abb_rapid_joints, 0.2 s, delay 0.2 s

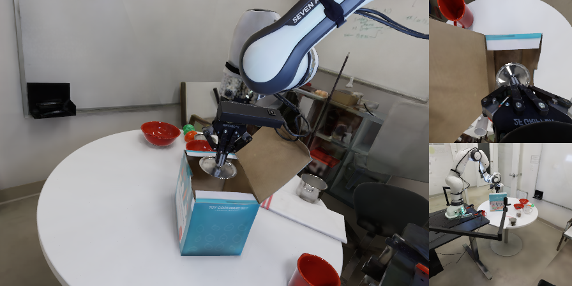R joints 0 31 4 -118 -5 149 43, 587 47 195, -1 0 -100, 56 83 0, 2. Camera 247 504 504, 57 -70 -42, -69 -69 22
MoveAbsJ [0.0,31.2,4.2,-118.0,-5.5,149.2,42.8], vmax, fine, tool0;
g_MoveTo 2.0;

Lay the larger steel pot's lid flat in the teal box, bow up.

MoveAbsJ [0.6,40.7,3.0,-113.4,-6.3,154.7,43.1], vmax, fine, tool0;
g_MoveTo 0.0;
